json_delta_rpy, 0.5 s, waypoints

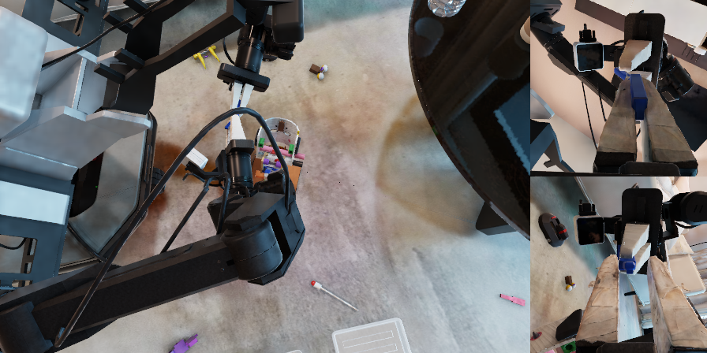R 230 47 316, -12 99 0, 32 4 95, 20. L 238 82 312, -19 -97 -15, 94 -14 -32, 9. Camera 298 -308 987, 0 33 -94, 100 0 0

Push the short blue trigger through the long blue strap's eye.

{"right": {"position": {"x": 4.7, "y": -42.8, "z": -0.6}, "rotation": {"roll": -0.4, "pitch": 0.4, "yaw": 0.0}, "grip": 0.20}, "left": {"position": {"x": 3.0, "y": 9.7, "z": -6.5}, "rotation": {"roll": 0.1, "pitch": -4.1, "yaw": 0.0}, "grip": 0.00}}
